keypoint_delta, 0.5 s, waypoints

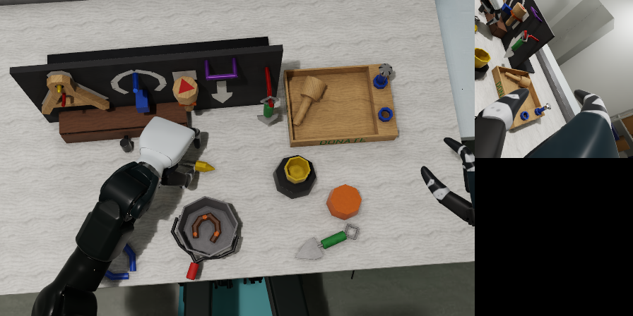R 326 973 314, -68 14 72, 37 -78 50, 57, tips -5 54 202, 1 123 199, -12 80 139, -35 88 135, -57 99 133. L -85 1162 368, 34 94 -8, 23 0 97, 42, tips -17 75 181, -7 169 173, 5 111 123, 28 117 119, 51 127 115. Camera 1231, 0 95 30, 100 0 0

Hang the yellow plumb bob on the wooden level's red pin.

R500500500498504498502497502t500500500i500499500 L509542499502500508499501495t500501500i500499500
